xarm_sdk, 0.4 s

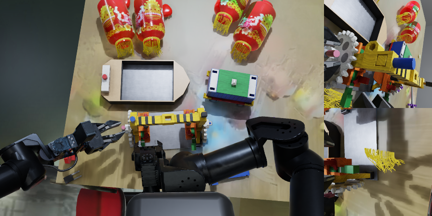R 283 63 153, 48 6 -88, -6 100 3, 45. L 339 162 123, 38 -78 -50, -90 -43 -2, 26. Camera 155 20 1162, 24 0 -97, 0 -100 0
right.set_servo_cartesian([283.0, 63.0, 152.8, 177.9, 28.7, -177.4])
right.set_gripper_position(357)
left.set_servo_cartesian([338.6, 162.3, 122.5, -177.9, -60.0, -66.2])
left.set_gripper_position(205)

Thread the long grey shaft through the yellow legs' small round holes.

right.set_servo_cartesian([283.3, 37.2, 158.8, 179.1, 27.9, -177.5])
right.set_gripper_position(255)
left.set_servo_cartesian([332.6, 174.8, 130.6, -178.4, -60.0, -65.8])
left.set_gripper_position(215)
